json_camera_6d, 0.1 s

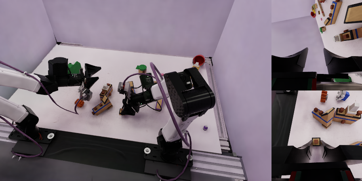R -63 96 863, -87 28 40, 10 -70 70, 31. L -187 -80 868, 90 -5 43, -28 68 67, 61. Camera 727, 0 -70 -71
{"right": {"position": [-0.063, 0.096, 0.863], "rotation": [-0.482, -0.652, -0.585, 0.098, -0.704, 0.704], "gripper": 0.031}, "left": {"position": [-0.187, -0.080, 0.868], "rotation": [0.331, 0.727, -0.602, -0.282, 0.685, 0.672], "gripper": 0.061}}

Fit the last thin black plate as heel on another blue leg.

{"right": {"position": [-0.064, 0.079, 0.848], "rotation": [-0.480, -0.681, -0.553, 0.124, -0.676, 0.726], "gripper": 0.020}, "left": {"position": [-0.184, -0.095, 0.846], "rotation": [0.331, 0.804, -0.494, -0.232, 0.577, 0.783], "gripper": 0.062}}
